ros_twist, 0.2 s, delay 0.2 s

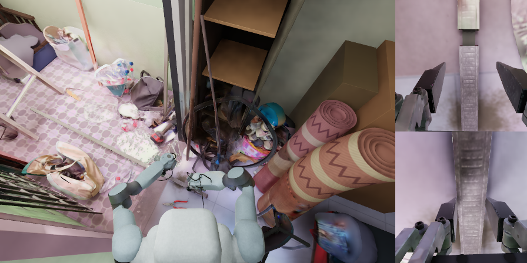R 410 16 18, 11 21 -97, -89 46 0, 32. L 505 196 85, 5 17 -98, 88 -47 -4, 56. Camera 26 -12 1563, 49 -3 -87, -2 -100 2

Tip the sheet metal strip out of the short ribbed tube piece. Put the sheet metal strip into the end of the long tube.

right_twist: {linear: {x: 0.000, y: 0.000, z: 0.000}, angular: {x: 0.00, y: 0.00, z: 0.00}}
right_gripper: {position: 0.026}
left_twist: {linear: {x: 0.000, y: 0.000, z: 0.000}, angular: {x: 0.00, y: 0.00, z: 0.00}}
left_gripper: {position: 0.056}
